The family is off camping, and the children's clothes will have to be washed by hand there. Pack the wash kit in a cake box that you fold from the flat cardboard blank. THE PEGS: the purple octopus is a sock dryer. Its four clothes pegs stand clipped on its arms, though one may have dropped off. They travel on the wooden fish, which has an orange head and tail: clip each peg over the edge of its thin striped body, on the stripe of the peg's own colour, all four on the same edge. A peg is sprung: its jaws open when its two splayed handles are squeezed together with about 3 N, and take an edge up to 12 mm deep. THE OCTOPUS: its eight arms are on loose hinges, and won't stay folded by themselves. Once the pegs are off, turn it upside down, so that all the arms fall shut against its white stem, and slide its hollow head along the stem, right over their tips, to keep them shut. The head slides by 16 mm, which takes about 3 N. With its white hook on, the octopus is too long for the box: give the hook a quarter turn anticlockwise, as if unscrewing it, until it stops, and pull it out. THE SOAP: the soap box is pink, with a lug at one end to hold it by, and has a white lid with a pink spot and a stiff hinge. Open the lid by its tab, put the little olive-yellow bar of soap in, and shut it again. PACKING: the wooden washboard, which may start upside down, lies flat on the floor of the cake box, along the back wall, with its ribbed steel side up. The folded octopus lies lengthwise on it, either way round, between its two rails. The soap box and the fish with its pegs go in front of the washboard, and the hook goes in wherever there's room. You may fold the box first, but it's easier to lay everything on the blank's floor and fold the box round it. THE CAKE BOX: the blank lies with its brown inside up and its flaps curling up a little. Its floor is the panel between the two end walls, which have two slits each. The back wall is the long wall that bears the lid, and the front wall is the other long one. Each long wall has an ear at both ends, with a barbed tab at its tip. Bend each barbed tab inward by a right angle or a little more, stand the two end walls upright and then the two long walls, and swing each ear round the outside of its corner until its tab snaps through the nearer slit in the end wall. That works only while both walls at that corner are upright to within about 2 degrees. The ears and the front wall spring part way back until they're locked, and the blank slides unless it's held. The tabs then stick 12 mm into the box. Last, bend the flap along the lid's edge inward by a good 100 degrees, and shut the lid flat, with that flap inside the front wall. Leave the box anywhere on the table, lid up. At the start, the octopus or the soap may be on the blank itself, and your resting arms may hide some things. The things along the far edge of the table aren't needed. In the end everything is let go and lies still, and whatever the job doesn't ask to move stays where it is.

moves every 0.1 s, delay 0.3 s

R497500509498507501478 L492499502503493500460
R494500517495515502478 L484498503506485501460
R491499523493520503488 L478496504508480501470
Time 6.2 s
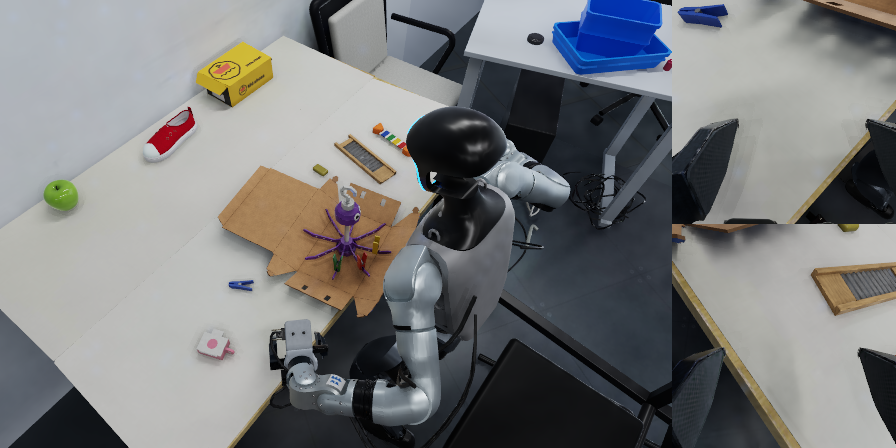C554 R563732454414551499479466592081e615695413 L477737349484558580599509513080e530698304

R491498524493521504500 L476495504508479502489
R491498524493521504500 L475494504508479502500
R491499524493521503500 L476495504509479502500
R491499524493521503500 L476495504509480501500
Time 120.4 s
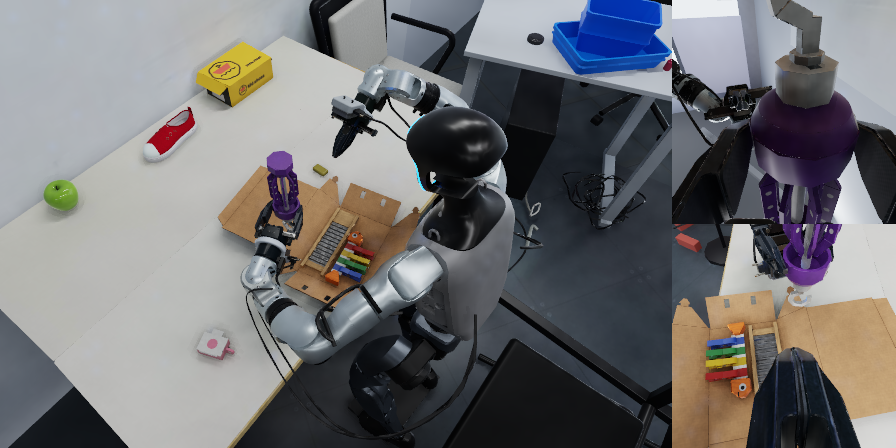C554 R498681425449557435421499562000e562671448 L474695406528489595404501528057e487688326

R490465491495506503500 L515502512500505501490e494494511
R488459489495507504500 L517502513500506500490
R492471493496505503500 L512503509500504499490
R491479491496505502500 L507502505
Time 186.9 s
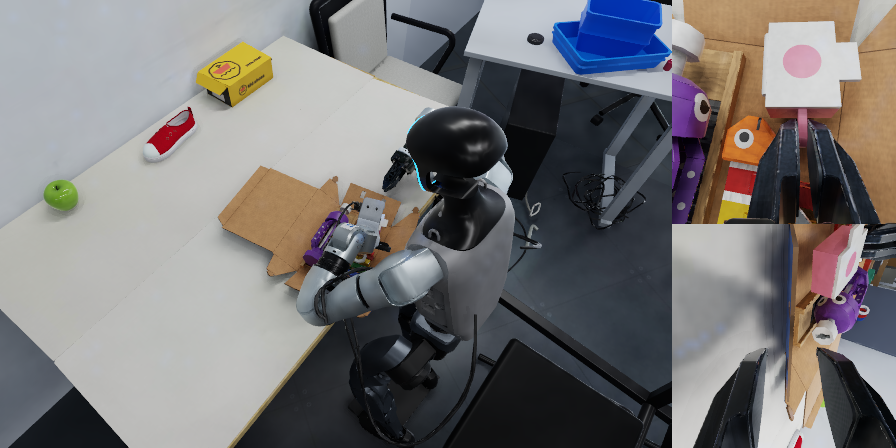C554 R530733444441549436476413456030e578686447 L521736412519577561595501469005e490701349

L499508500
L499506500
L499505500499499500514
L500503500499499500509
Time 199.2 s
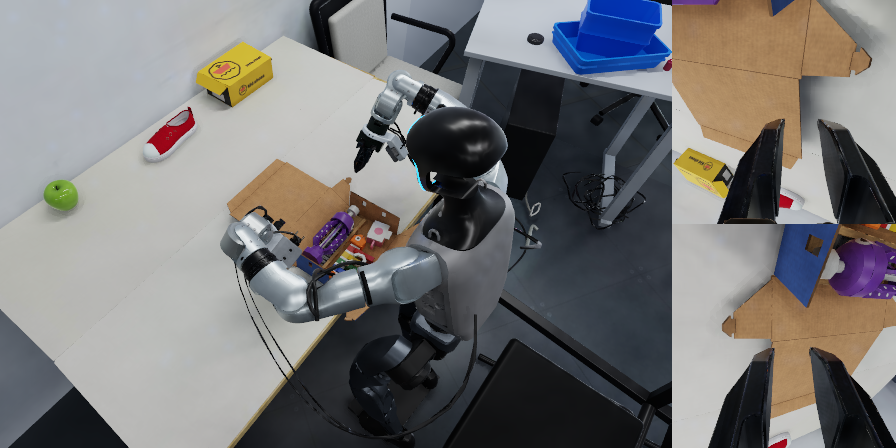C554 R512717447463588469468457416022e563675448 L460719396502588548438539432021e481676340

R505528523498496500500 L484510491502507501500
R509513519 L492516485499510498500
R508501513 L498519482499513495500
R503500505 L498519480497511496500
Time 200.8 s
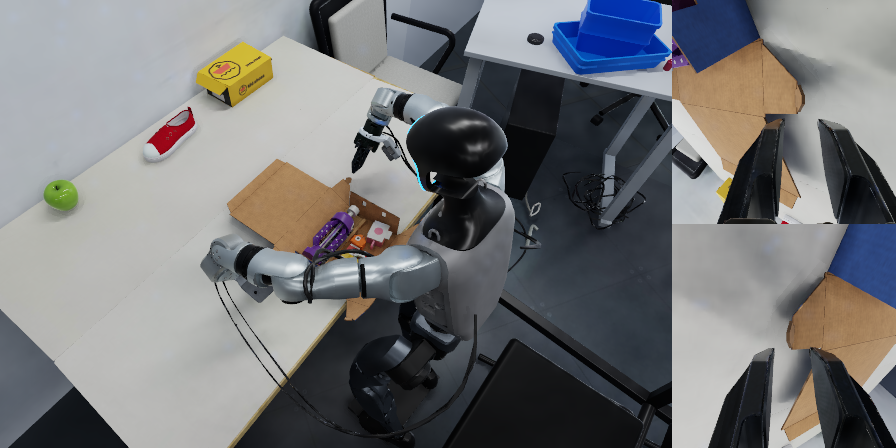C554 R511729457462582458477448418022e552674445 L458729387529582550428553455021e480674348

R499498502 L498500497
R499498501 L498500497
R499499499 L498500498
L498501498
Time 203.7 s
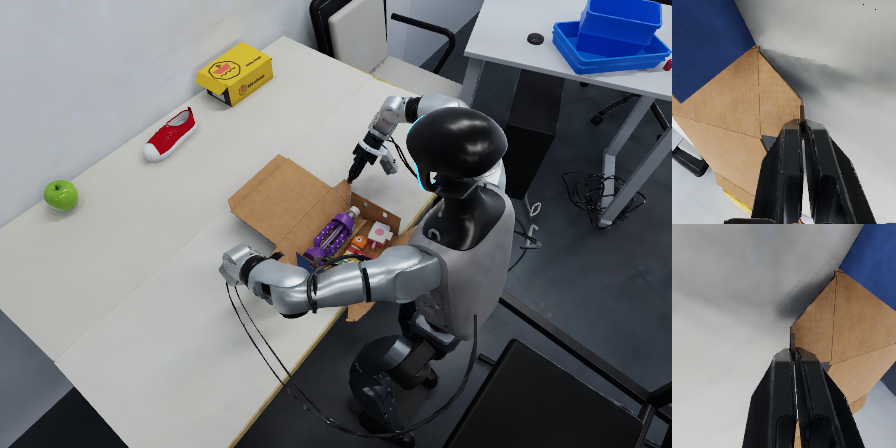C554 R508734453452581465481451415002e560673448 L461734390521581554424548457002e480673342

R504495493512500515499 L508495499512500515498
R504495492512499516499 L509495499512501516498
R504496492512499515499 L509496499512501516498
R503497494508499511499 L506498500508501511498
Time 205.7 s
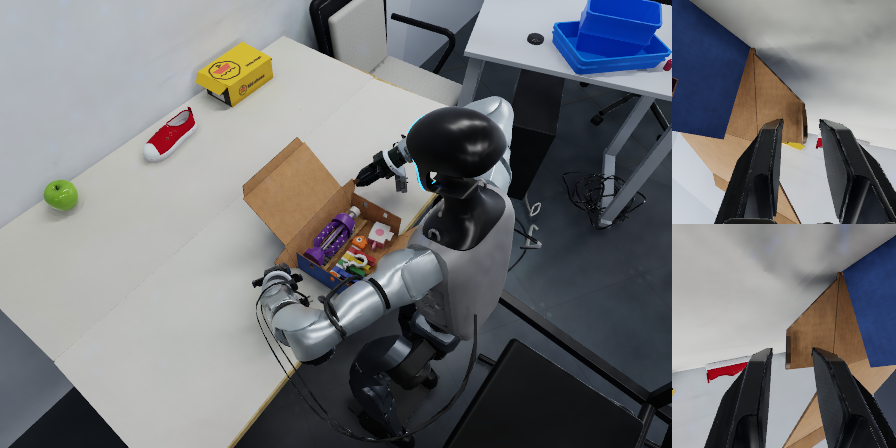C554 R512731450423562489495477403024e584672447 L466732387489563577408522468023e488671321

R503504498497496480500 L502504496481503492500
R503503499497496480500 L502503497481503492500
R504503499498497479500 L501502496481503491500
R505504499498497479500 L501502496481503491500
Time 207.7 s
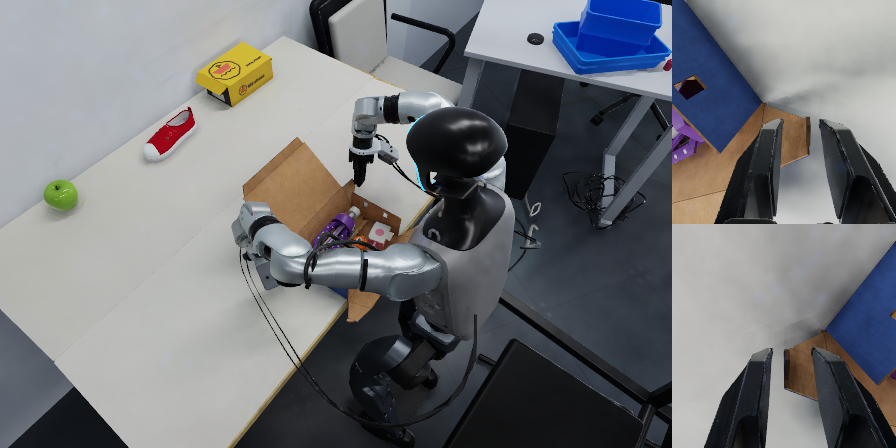C554 R514732449495597475495475403024e548667443 L467732385522597511408524469023e480667353

hold
hold
R499502501497498498500 L499502500500502497500
R498504502494495496500 L499504499500504495500
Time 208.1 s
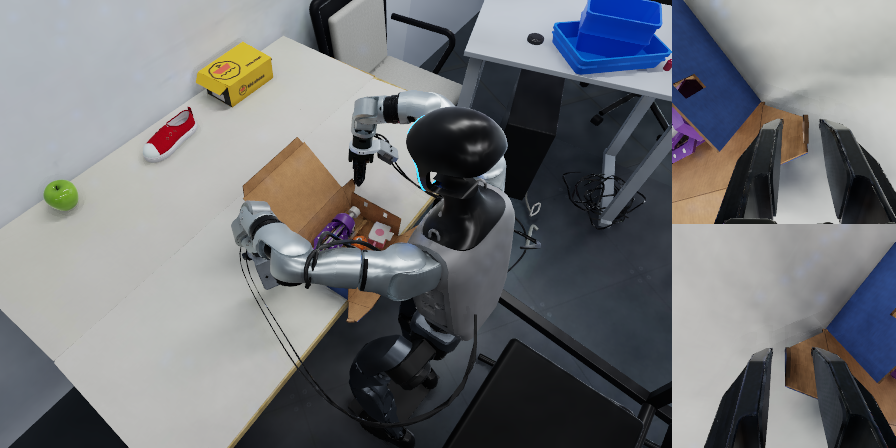C554 R514731449495597476495476403024e548667443 L467732385521597510408523469023e480667353

R498503504496496497476 L496504499499504497477
R503502507499499498476 L497502498499502499477
R504502504500501499490 L498501498499501500490
R502502500
R502502500
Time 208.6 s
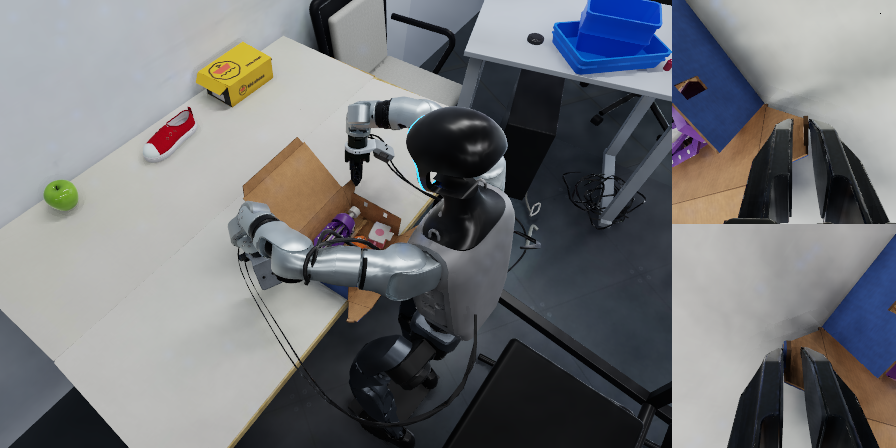C554 R513732449499596471499471404007e544669440 L467733385526596509408527472006e480668355

R502502500
R504501499502501502498 L502500499502499503498
R505501498504501506498 L503500498504499506498
R506500496506501508498 L505499498506499508498e499490478
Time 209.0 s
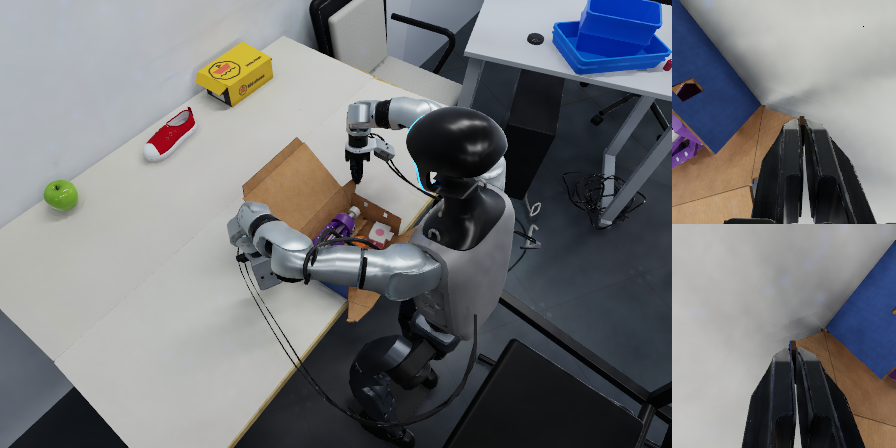C554 R513732450499596471499471404003e544669441 L466733385526596509408527472002e480668355

R506500495508501508498e527486512 L505500498506499509498e501490477
R506501494509501509498e528489510 L506501496507499510498
R506501494509501511499 L505501496507499511498
R507501493509502512499 L506501496508498512498
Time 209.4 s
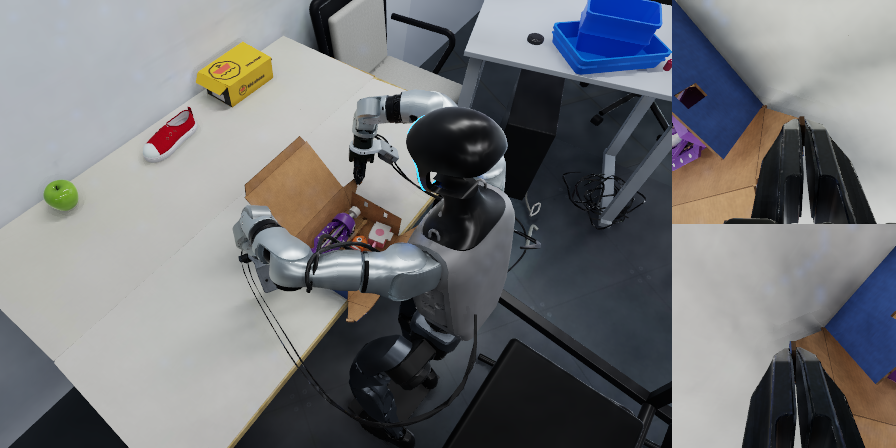C554 R514732449491597476500476403003e551666444 L467732384519597514406523473002e480666349

R507502493510503512499 L507502496508496513498
R508502492511505512499 L508502495509493514498
R509503491512507513499 L509503495509491515498
R508503491510511510499 L509503496507488512498
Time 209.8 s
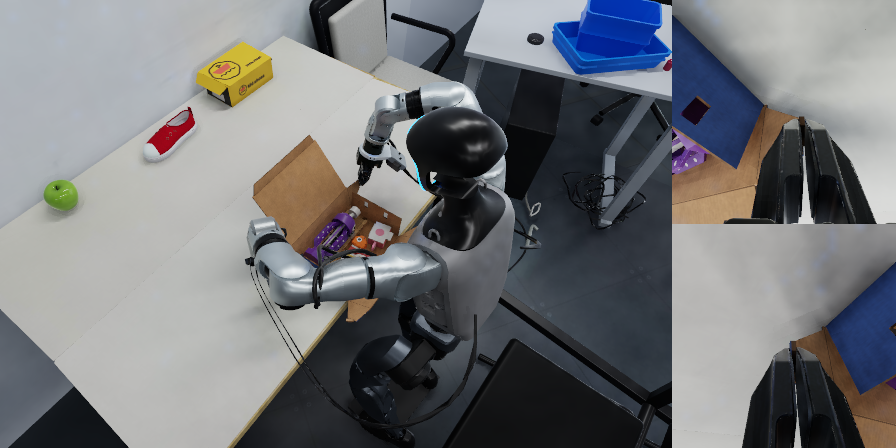C554 R515731448477596487501487401003e562663447 L469732383506597524404513473002e481664339

R507503491507514508499 L509503496505485509498
R505503493503518503499 L508503497503481504498
R504503492500521501499 L507502498502478501498
R504503493498523500499 L507503498501477499498
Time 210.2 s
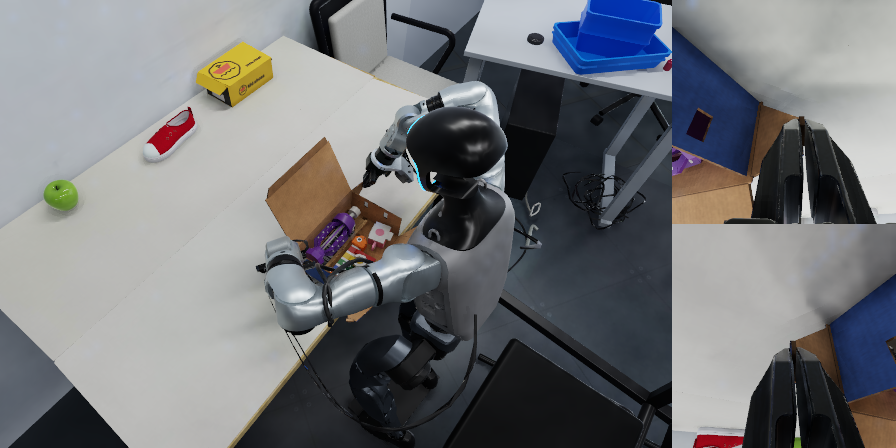C554 R517731446461592504491500400003e572664449 L471732382486593534407500463002e484664330

R504503493498523500499 L506503498500476498498
R504503493498523499499 L506503498500476498498
R504503493498523499499 L507503498500476497498
R504503492497522499499 L508503498500477497498
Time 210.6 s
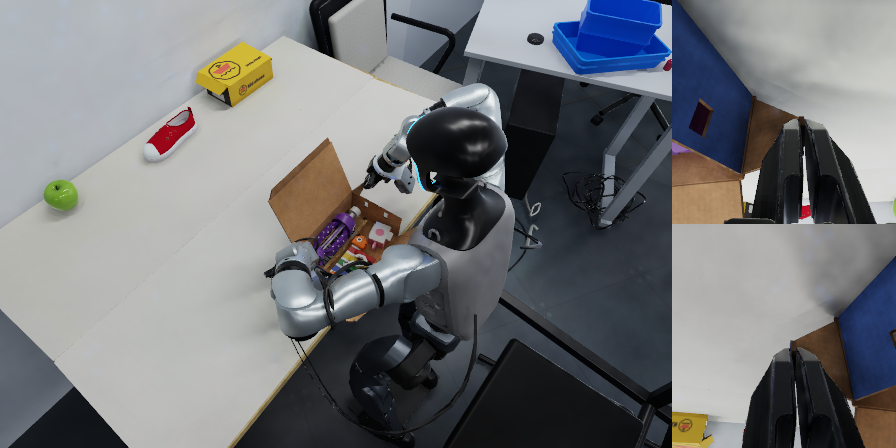C554 R518731446461591516465502406003e574665449 L472732382474591532420498441002e484665329

R504503492497522499499 L508503498500477497498
R503503491497523499499e495516501 L508503499501477497498
R503503491496523500499e494518501 L508503499501476497498e497516506
R503503491496522500499 L508503499501476497498e497518507
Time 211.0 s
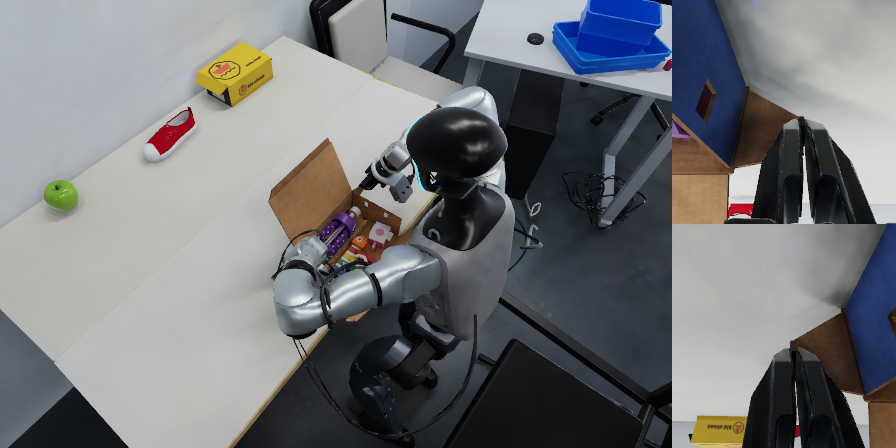C554 R518731445466590526441501420003e572668449 L472732382466591524439499420002e483667330

R503503490496522500499 L508502499501477497498
R503503490496523499499 L509502499500477497498
R504503489496523500499 L510503499501477496498
R503503489496523501499 L510503499502476497498
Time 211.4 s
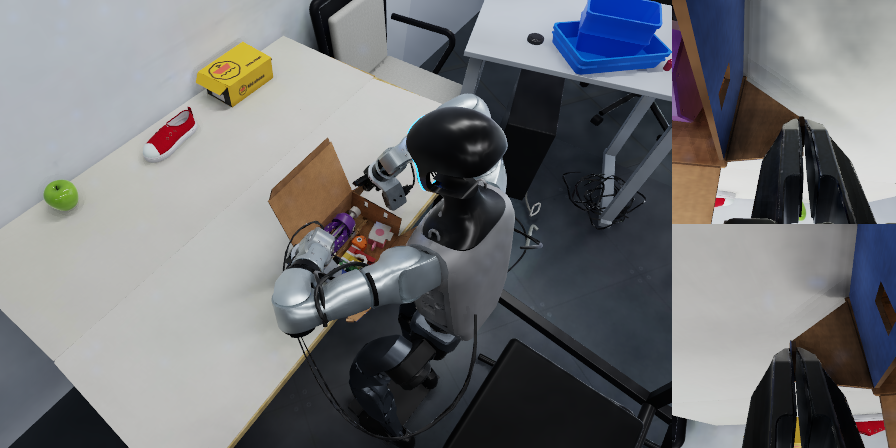C554 R518731445473590534420500440003e569673449 L473732382461591515464500407002e482672333

R502504489496523501499 L511503500502477497498
R501504492497515501499 L509503500501485497498
R500503494497507502499 L507503499501493497498
R500504495497501502514 L505503500501499498514
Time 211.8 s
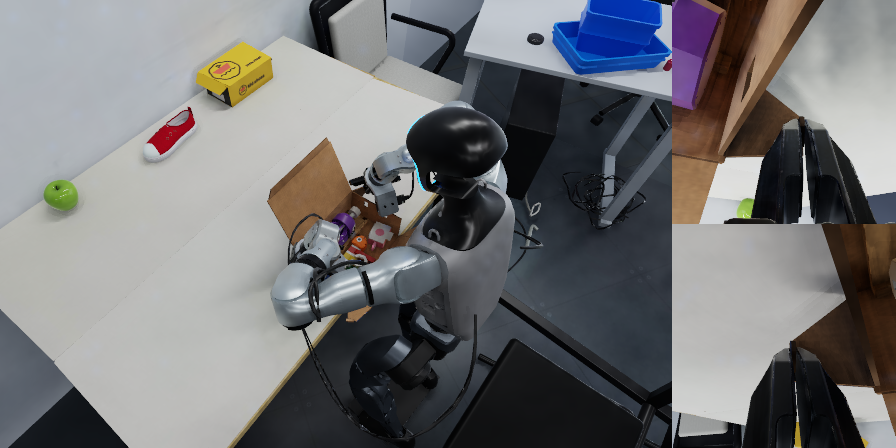C554 R519731443484591539407500464003e565676448 L474732382459591504492501400002e481676338

R500504495497500501513 L506503500501500498512
R500502496498500500508 L505502499500500498508
R499500496 L504502499
R499499497 L503500500
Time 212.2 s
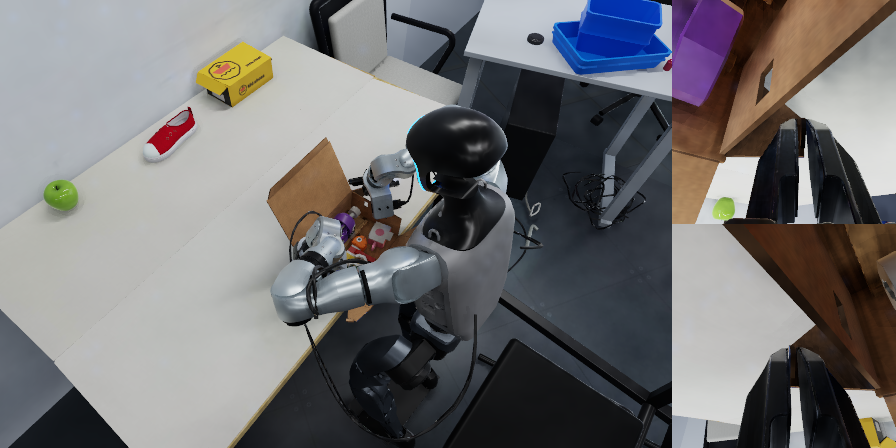C554 R519732442487591539404498473010e563678448 L475732382459591501502502400009e481678340

R499499498 L502500500
R499499498
hold
hold
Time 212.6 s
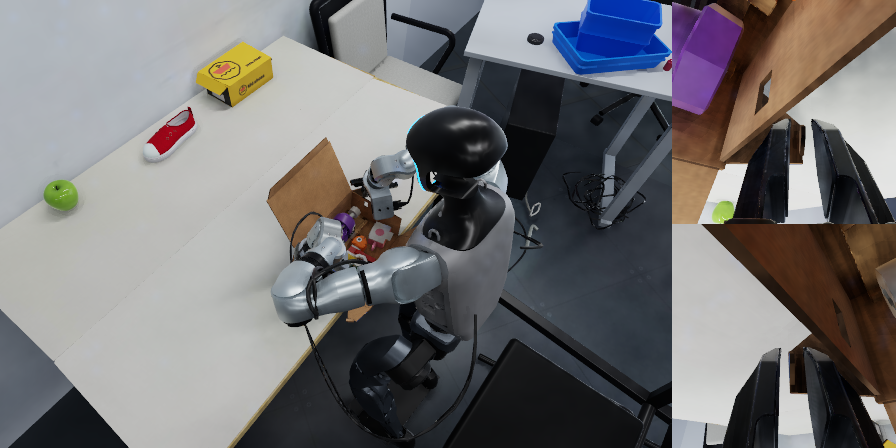C554 R519733441487592538404498473014e563679448 L476733382461592502501502400013e481678340

hold
R500486500 L500486500
R500472500 L500472500
R500470500 L500470500
R501477500 L501477500
R499488500499492498506e502478501 L501489502498508498506
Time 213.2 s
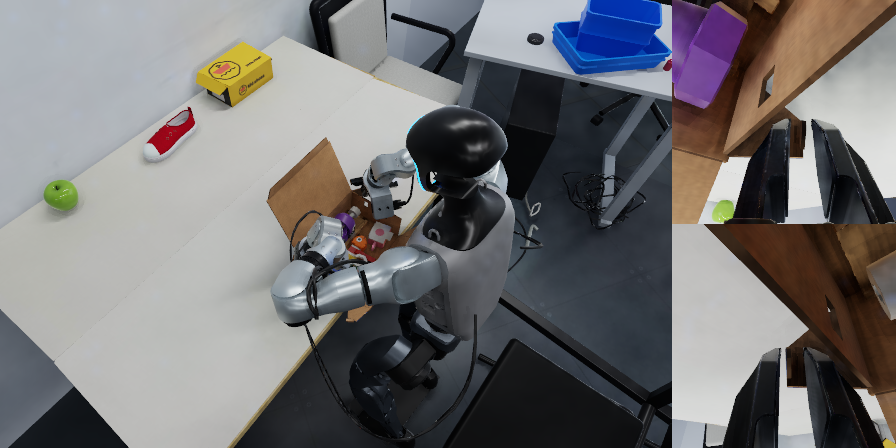C554 R519732441487592537404497473014e563678448 L476732382461592502502503400013e481678340

R497494500498484496506e504477501 L500495504497516496506e501482495
R499501499496480492508 L500499504495521494508e502482495
R501505498495479491506 L501502502494522493506
R498502499495479492508 L503505501493522492508
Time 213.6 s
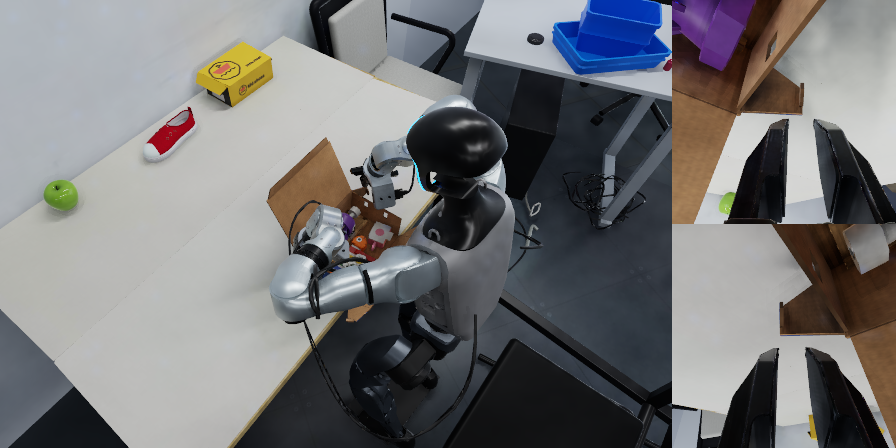C554 R518722440484592536406497467018e564672449 L477723383462592503496502400017e481672338

R497501500495478493506 L501502503494522493506
R497501500496478493508 L500501503495521494508
R497500500496479493506 L499500503495521494506
R497500500496479493508 L500500503495521493509
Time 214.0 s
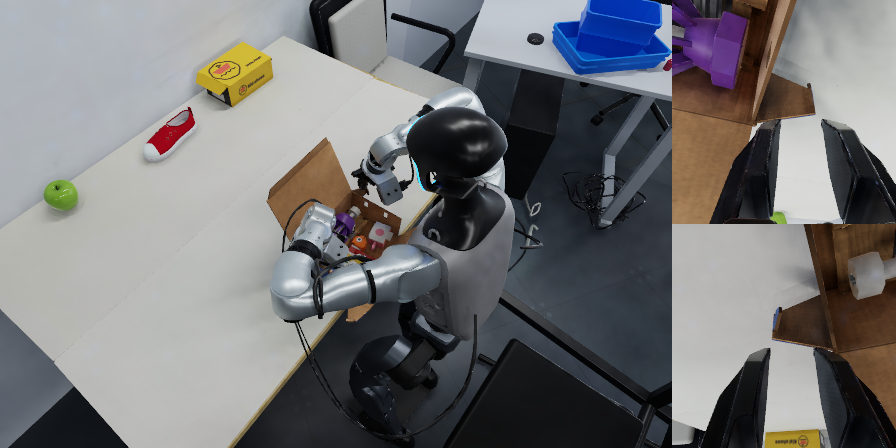C554 R517723439485595527417502444028e565667449 L477723384471595506470497405027e481667337

R497500499495479493506 L500500503494522493506
R498500500495478493509 L500500503494522493508
R498500500495478493506 L500500503495521493506
R498500501496479493508 L499500503495521493509
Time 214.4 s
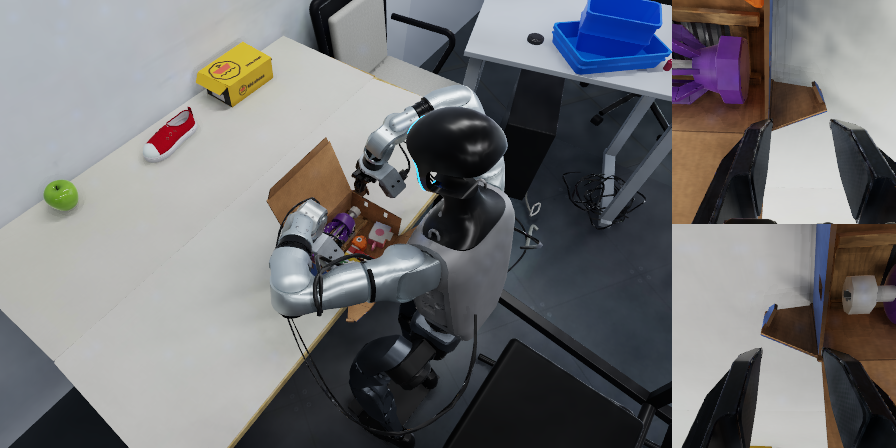C554 R516723439486597518435505424038e563666448 L477723386479598507446495416037e481666338

R497500502497479493506 L499499502495521494506
R498499502497479493509 L497499502495521495508
R498499503497479493506 L497499502495521495506
R497498503496479494508 L497498503495521494509
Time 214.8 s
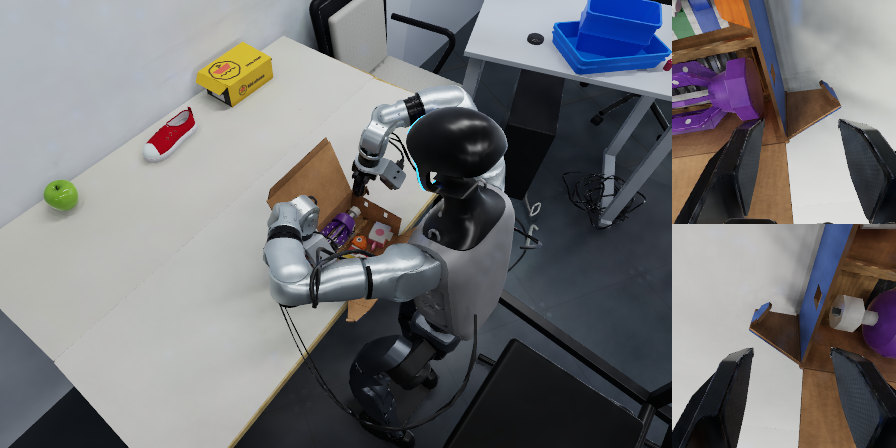C554 R515723437491599508458503409048e559665447 L478724387490599505425496434048e480666343

R496497503496479494506 L496496503496521495506
R499496505498487496500 L495496501497513497500
R502497506500495498500 L495496499499505499500
R502498505 L497498499
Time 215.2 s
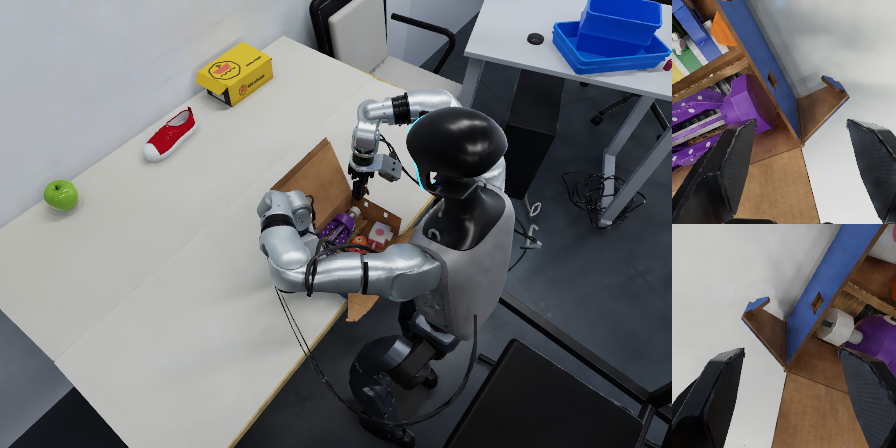C554 R513724436497600500485500401059e552666445 L479725388499600501410499457058e480667350

R501499504 L499498500
R500499503 L498498500
R500498503 L499498500
R500499502
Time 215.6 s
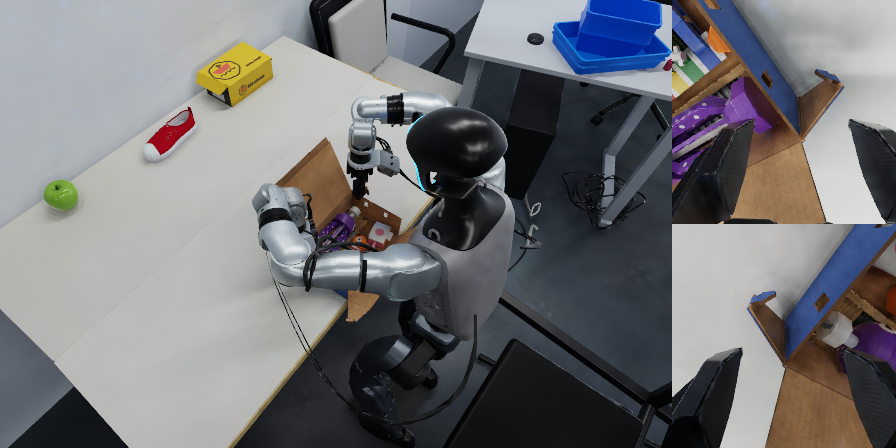C554 R513724437500600499493499400060e549667444 L478724389501600499407500464059e480668352

hold
hold
hold
hold
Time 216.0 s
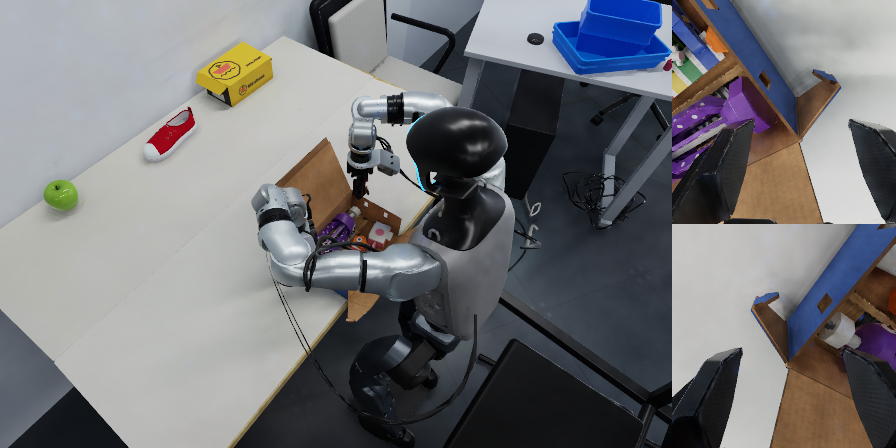C554 R513724437500600499493499400060e550668444 L478724388501600499407500464059e480668352

hold
R501507501501504500500 L500507500
R502514500501506500500 L500515500500499500500
R502518498500505499500 L498519500
R501517497 L498516502
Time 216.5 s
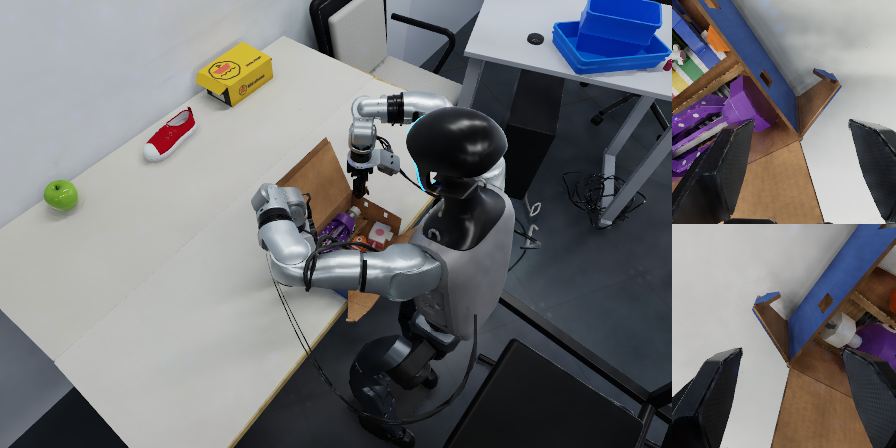C554 R513724438500600500492500400060e550668444 L478724388501600499407501464059e480668352

R500514499 L498512502
R500510499 L499508502
R499505496499506501487 L501504501500494501488
R500502494499511501487 L504503501500488501488e500493496
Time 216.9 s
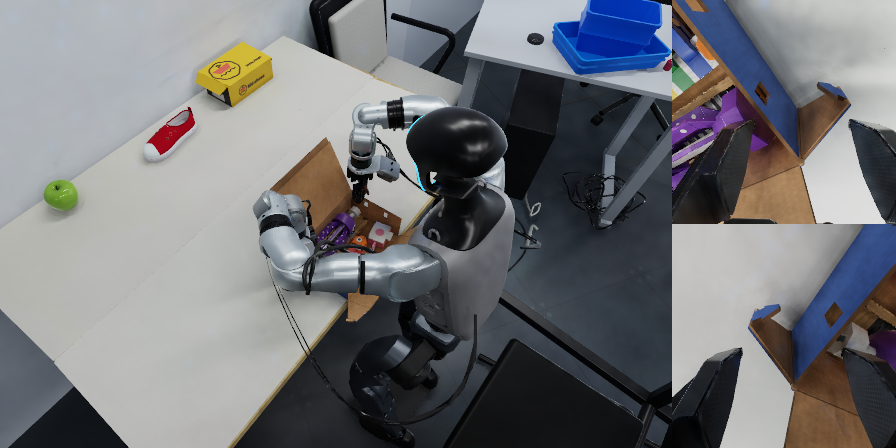C554 R514729438501600501487501401060e550670444 L478729388502600499407501463059e480672352

R502502493498515500486 L505502499500484500487
R502501494498516500492 L505502499500483499493
R501500495498516500490 L505502499500483499490
R502500493498516500493 L505502499500484499493
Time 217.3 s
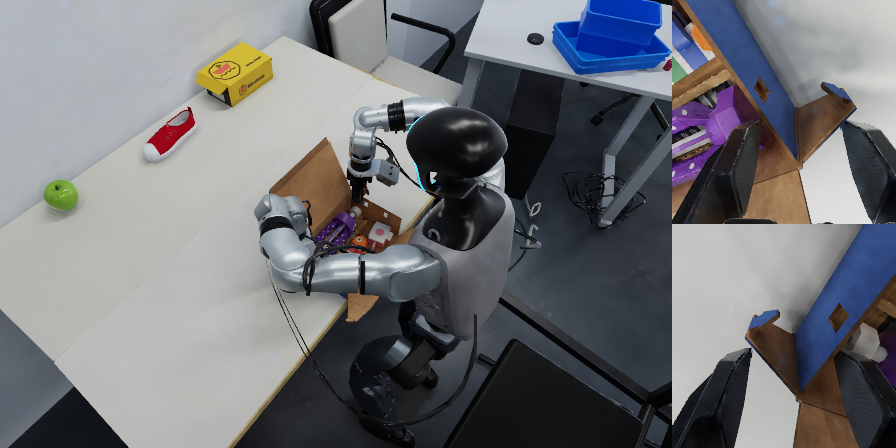C554 R514730438500600501479501402047e551671445 L478730389500600500411500455047e480671351

R501500493498516500491 L505502500500484499490
R501500493498516500493 L505501500500484499493
R500501493498516500490 L506501501500483499490
R501501493498516500493 L506502500500483499492
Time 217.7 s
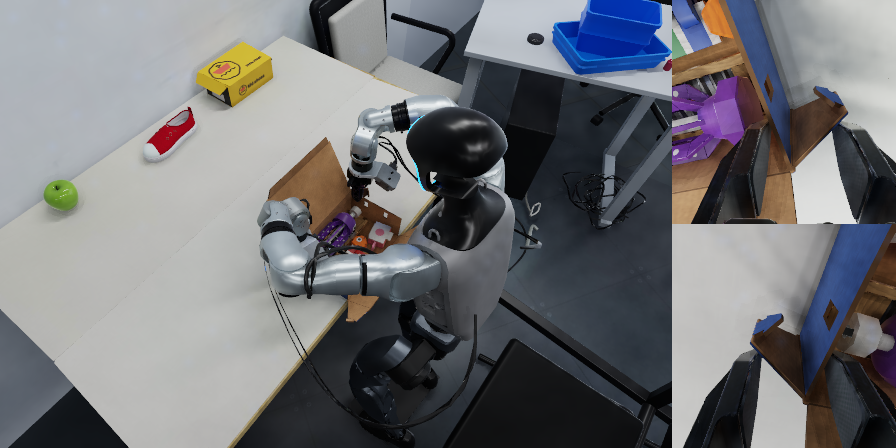C554 R514730438500600502460502408035e553670446 L478730388499600499422499437035e480670349

R500502492497513499490 L506502501500487498489
R500502492497509499492 L506502502500490498492
R499502493498504499489 L506502502500495499489
R499502493498502500492 L505503503500498499492
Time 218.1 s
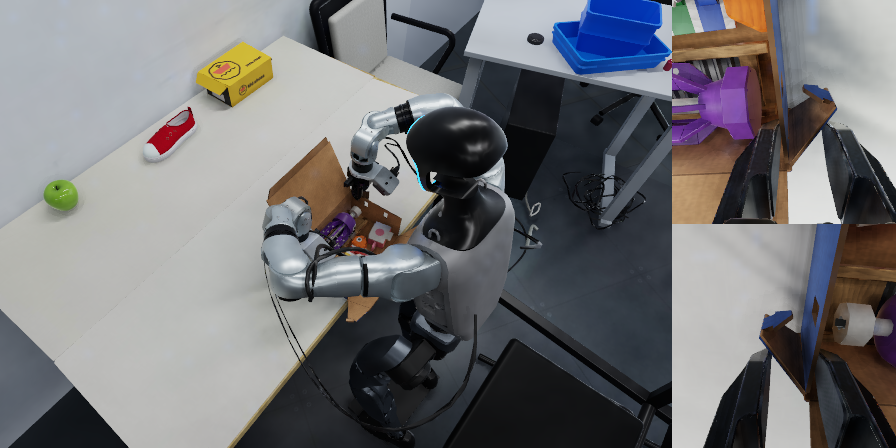C554 R514730437499600503444502417023e555670446 L479730388499600500436499423022e480670347

R500502494499500499491 L504503501499500499491
R501502496499500499494 L503502500499500499494
R502502497 L503502499
R503502499 L502502498
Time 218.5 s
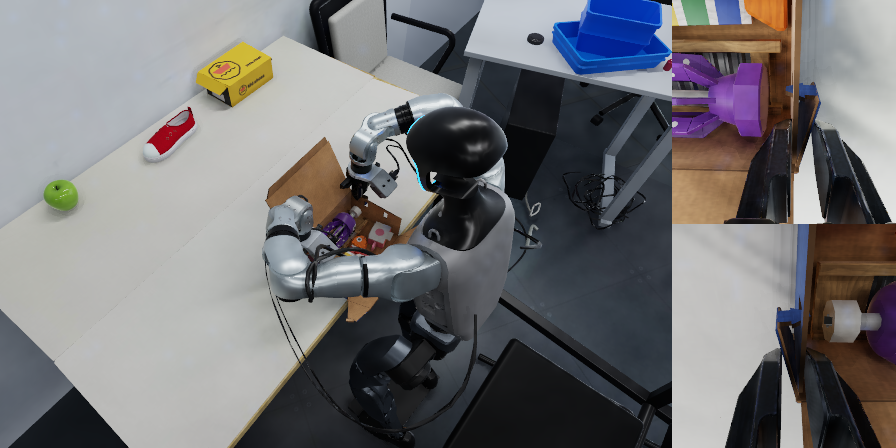C554 R513730436499600501439500421011e555670446 L480730389500600500441500419010e480670347

R503502499 L502502498
R503502499 L501502498
R502502499 L501502498499500500506
R502502499 L501502499
